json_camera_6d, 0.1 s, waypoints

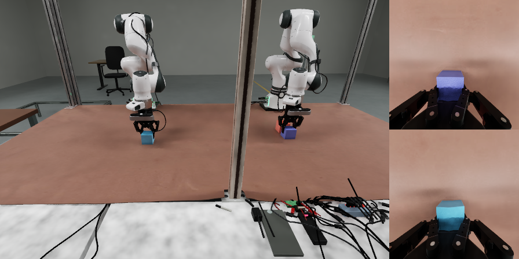R -261 42 1168, 0 91 40, -100 1 -2, 54. L 545 12 1217, 0 91 41, -100 1 -2, 54. Camera 537, 0 -91 -40
{"right": {"position": [-0.261, 0.042, 1.168], "rotation": [0.028, 0.403, -0.915, -1.000, 0.013, -0.024], "gripper": 0.054}, "left": {"position": [0.545, 0.012, 1.217], "rotation": [0.023, 0.407, -0.913, -1.000, 0.013, -0.020], "gripper": 0.054}}

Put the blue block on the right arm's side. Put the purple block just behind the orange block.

{"right": {"position": [-0.259, 0.041, 1.168], "rotation": [0.027, 0.406, -0.914, -1.000, 0.013, -0.024], "gripper": 0.089}, "left": {"position": [0.543, 0.012, 1.217], "rotation": [0.027, 0.407, -0.913, -1.000, 0.015, -0.023], "gripper": 0.089}}
